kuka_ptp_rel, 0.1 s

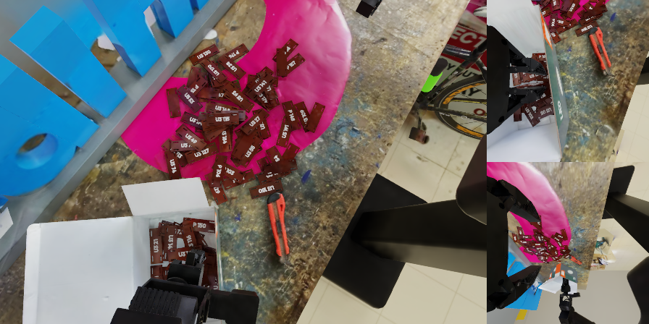R joints -46 -77 51 -112 20 -55 36, 321 -153 210, 4 70 -71, 4 71 70, 103. L joints -45 80 -59 -87 -37 -56 -47, 341 431 45, 5 -13 -99, -39 91 -14, 31. Camera 305 315 753, 10 -18 -98, -85 -53 1

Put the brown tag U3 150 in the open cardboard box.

R: GRIP(102.7)
L: PTP_REL {A1 -0.96, A2 1.36, A3 0.65, A4 -1.48, A5 3.02, A6 -0.15, A7 -2.78}
L: GRIP(32.3)
